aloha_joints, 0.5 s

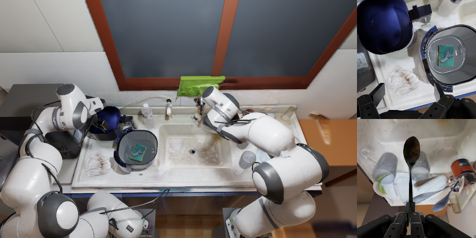R joints 28 -3 -11 -128 -36 104 -51, 464 -310 276, -7 -61 -79, 99 -11 0, 5. L joints -34 -31 49 -133 23 114 18, 429 469 326, 7 -2 -100, -28 -96 1, 86. Camera -124 42 1277, 54 0 -84, -1 -100 0
[-0.593, -0.536, 0.863, -2.327, 0.403, 1.988, 0.314, 0.98, 0.492, -0.046, -0.188, -2.225, -0.629, 1.814, -0.898, 0.05]

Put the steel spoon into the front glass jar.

[-0.593, -0.536, 0.863, -2.327, 0.403, 1.988, 0.314, 0.97, 0.517, -0.087, -0.118, -2.389, -0.810, 1.598, -0.709, 0.00]
